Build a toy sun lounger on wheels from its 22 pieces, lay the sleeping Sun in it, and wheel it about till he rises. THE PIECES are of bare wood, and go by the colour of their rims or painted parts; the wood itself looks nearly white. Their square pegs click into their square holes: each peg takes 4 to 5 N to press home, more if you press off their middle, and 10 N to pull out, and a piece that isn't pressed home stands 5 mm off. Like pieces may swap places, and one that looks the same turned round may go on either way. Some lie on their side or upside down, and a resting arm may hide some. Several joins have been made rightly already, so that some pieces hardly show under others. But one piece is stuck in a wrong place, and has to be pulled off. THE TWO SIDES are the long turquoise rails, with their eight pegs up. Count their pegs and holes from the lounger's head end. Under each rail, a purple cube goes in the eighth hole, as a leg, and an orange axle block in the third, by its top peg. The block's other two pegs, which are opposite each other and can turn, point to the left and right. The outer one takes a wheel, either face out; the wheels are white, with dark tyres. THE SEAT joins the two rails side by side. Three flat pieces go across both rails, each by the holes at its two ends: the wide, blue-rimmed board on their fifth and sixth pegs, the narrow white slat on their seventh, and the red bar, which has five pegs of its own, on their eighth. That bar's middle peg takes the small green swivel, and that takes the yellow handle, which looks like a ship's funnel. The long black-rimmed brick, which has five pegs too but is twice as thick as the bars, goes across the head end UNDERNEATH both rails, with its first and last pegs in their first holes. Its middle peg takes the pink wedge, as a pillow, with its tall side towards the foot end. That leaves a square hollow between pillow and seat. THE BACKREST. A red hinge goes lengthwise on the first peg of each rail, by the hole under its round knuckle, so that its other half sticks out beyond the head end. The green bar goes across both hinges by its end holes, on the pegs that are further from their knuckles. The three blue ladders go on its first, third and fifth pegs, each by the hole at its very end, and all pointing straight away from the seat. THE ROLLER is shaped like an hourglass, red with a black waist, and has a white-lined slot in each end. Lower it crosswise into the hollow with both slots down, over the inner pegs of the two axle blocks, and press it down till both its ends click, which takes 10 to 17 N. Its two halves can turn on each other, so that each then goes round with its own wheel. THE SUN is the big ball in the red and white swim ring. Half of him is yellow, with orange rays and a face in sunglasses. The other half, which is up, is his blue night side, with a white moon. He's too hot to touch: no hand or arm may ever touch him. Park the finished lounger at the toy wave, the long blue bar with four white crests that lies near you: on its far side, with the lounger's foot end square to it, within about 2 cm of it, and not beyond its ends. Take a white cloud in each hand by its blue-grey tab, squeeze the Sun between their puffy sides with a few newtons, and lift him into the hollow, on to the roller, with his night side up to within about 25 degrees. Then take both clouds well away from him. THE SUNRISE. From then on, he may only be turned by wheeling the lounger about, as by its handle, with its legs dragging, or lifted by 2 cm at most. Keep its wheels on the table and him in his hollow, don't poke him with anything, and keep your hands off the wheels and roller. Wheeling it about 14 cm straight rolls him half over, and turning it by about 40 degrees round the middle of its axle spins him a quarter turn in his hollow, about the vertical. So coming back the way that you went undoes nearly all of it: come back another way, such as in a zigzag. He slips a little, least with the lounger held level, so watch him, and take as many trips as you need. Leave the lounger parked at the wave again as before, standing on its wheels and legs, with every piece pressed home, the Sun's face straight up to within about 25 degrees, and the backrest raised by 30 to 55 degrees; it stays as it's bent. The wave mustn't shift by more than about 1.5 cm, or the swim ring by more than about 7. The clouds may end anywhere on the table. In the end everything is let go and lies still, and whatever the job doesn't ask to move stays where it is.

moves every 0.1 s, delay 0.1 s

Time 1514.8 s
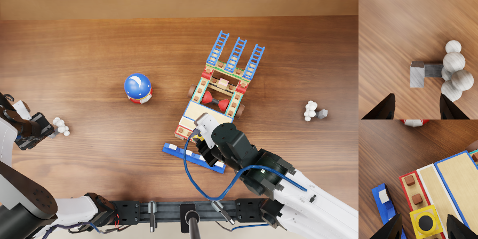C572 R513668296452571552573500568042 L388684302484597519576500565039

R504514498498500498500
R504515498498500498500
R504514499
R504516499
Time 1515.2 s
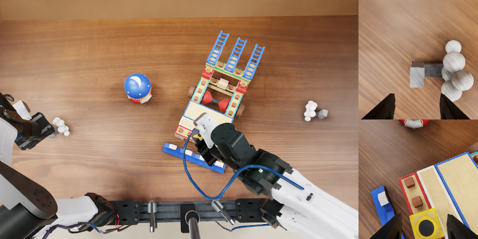C572 R513669297452571552573500568042 L388684302484597519576500565039

R504515498
R503511499499500499500
R502506500
R502505500
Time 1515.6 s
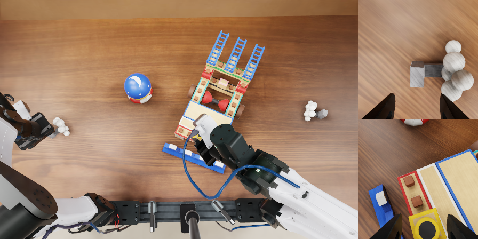C572 R513671297452570552573500568042 L388684302484597519576500565039

R503505499
R502505499
R502504499
R502504499
R502504499
R502504499
R503504499
R502503499
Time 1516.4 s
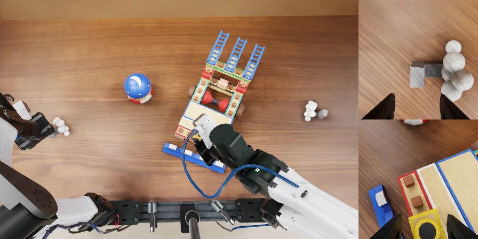C572 R513672297452571552573500568042 L388684302484597519576500565039

R502502500
hold
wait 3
R500500500501500500495
R500500500501500500495
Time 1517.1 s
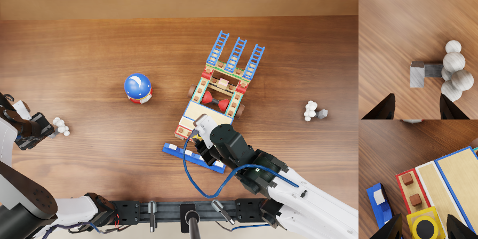C572 R513672297452571552573499568041 L388684302484597519576500565039

R500500500501500501494
R499498500500500501494
R499498500500500501494
R499498500500500501494
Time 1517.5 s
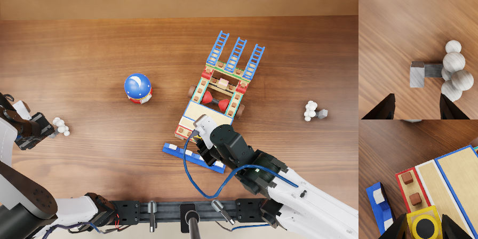C572 R513673297452571552573499568032 L388684302484597519576500565039

R500498500500500500494
R500498500500500500494
R500498500500500500494
R500498500500500500494
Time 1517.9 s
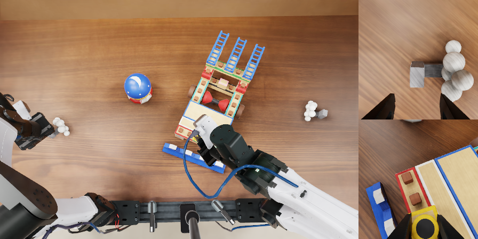C572 R513673297452571552573499568023 L388684302484597519576500565039

R499498501501500501494
R499497501501500501494
R499498501501500501494
R499498501501500501495
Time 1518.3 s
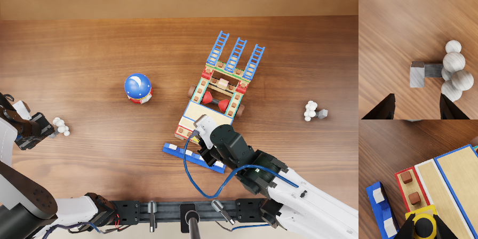C572 R514673297453571552573499568017 L388684302484597519576500565039

R499498501501500500495
R499498501501500500507
R499498500
R499498500
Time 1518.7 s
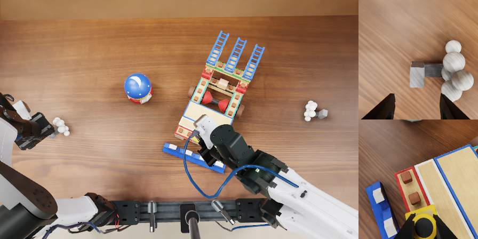C572 R514673297453571552573499568017 L388684302484597519576500565039

R499498500
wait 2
R501497502498500501500
R502495504497501502500
R501493505496500502500
R501490506495500503500
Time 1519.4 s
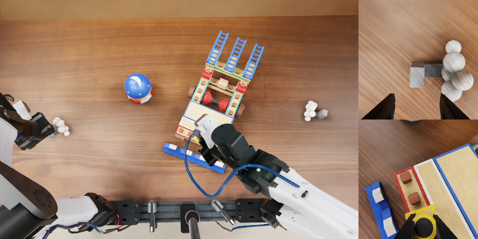C572 R514673297452572551573501568017 L388684302484597519576500565039

R502492499496499502500
R503495492498499502500
R501496491
R500499489
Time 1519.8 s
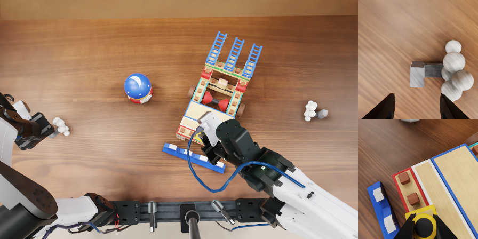C572 R515670297451572550574503567017 L388684302484597519576500565039

R500504488
R500506486
R501506490
R502507493
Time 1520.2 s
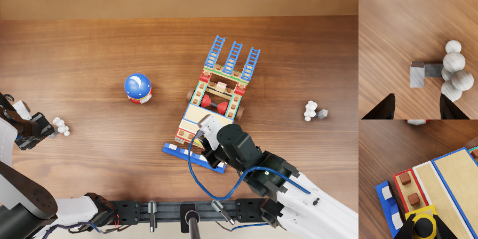C572 R515669294449571549572504569017 L388684302484597519576500565039

R503509495499502498500
R503510494501502498500
R503511495502502497500
R503510496502502497500
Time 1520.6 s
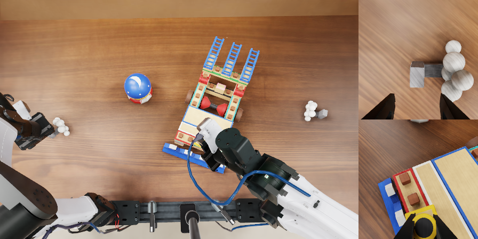C572 R514670292449571549572503570017 L388684302484597519576500565039

R503510497502503498500
R503508498501503498500
R503506499500503498500
R503505501
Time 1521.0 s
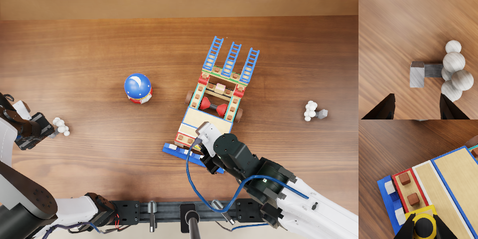C572 R514671291450570551572501570017 L388684302484597519576500565039

R503505501
R503505500
R503505500
R503505500
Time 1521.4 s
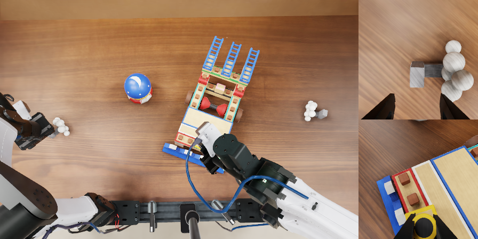C572 R514671292451570551572500569017 L388684302484597519576500565039

R503505500
R503504500
R502503500
R502503500
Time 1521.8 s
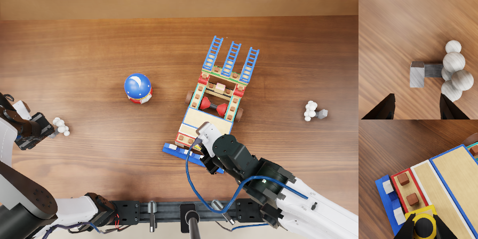C572 R514672292451570552573500568017 L388684302484597519576500565039

R501502500
hold
hold
hold
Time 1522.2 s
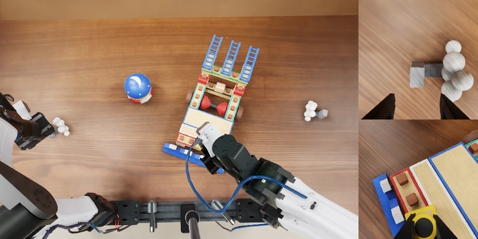C572 R515673292453571552574499568017 L388684302484597519576500565039

hold
R499499500500499501525
R499499500500499501525
R499500499500499501513
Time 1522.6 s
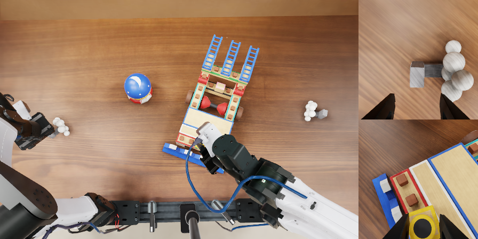C572 R515672292453571552574499568035 L388684302484597519576500565039

hold
hold
hold
hold
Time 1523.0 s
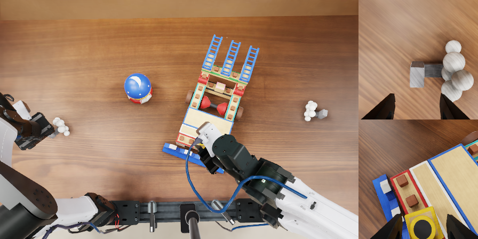C572 R515673292453571552574499568041 L388684302484597519576500565039

hold
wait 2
R501494499501500501500 L499499501498500498500
R503488499502500502500 L498498501496500496500
R505480495 L497497503495500495500
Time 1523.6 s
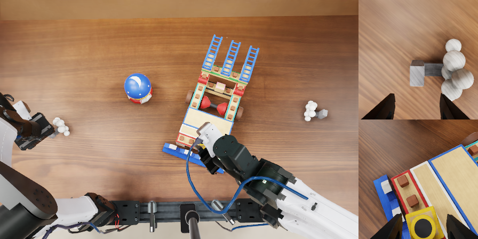C572 R515671292451570553573500568041 L389683301485597518576500565039

R506475492 L495499505495500495500
R507467497500500499500 L497502503496500497500
R506457504502500498500 L497503502
R508463517503500494507 L498503501
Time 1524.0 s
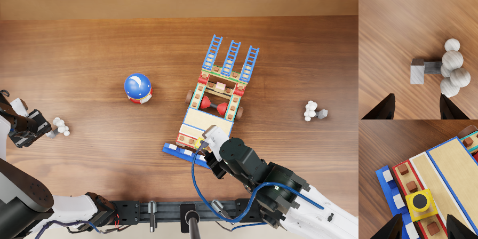C572 R519668288454573551573499568041 L388682302488598514576500565039

R512472528505500489507 L499503501
R517481536504498485500 L499503502
R520488538503496482500 L499503501
R516489532503495486500 L499502501
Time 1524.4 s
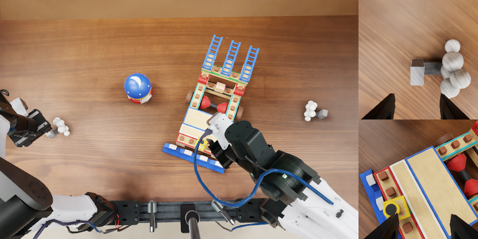C572 R525661296464577552575490566048 L388682302488598513576500565039

R517489530502493486500
R521489532500493486500
R524489536500493485500
R526491535499492486500
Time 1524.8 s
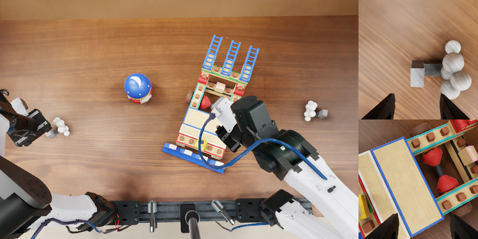C572 R533662306477584549571480568048 L388683303489599513576500565039

R528493533498492487500
R529494533498492487500
R518493524499492491500
R520494522498492492500
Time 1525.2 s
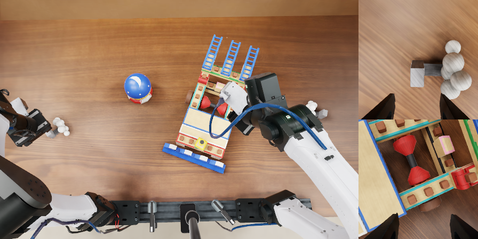C572 R543663315487589544565474571048 L388683303489599513576500565039

R526495523496493493500
R533497528496493492500
R523497521497493494500
R523497519497492495500
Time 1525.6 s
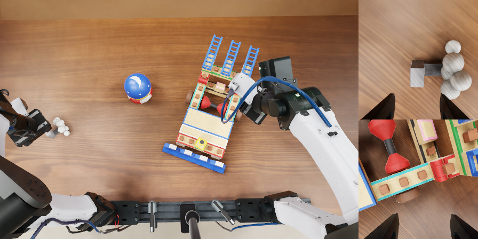C572 R554664322493592538560473575048 L388683303489599513576500565039

R528498519496492495500
R536500523495493494500
R525499517497493496500
R525500515497493497500
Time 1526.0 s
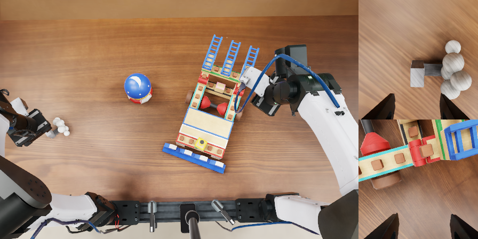C572 R563665326496594533556475579048 L388683303489599513576500565039

R530500514496493497500
R538502517494493497500
R527502513496493498500
R527502512497493499500
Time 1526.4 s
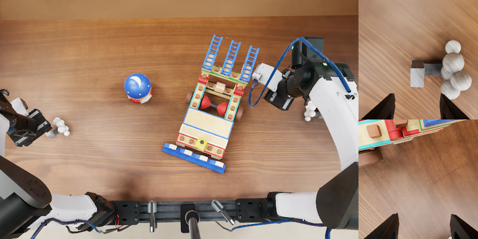C572 R575668329498597526552479582048 L388683303489599513576500565039

R531503510496493499500
R540505511495493499500
R529504509496494499500
R528504507497493500500
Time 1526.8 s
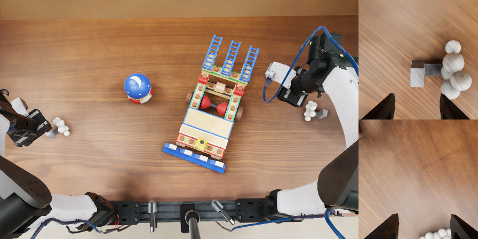C572 R585670331498598522550482585048 L388683303489599513576500565039

R531504505497493501500
R541507505496493501500
R530506504497494501500
R528506503497493502500
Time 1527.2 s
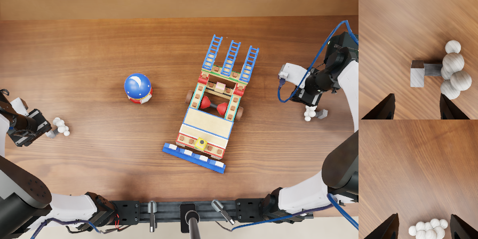C572 R596672331497599517547486587048 L388683303489599513576500565039

R531506501497493503500
R540509500497493503500
R530508500497494502500
R528508498498493503500
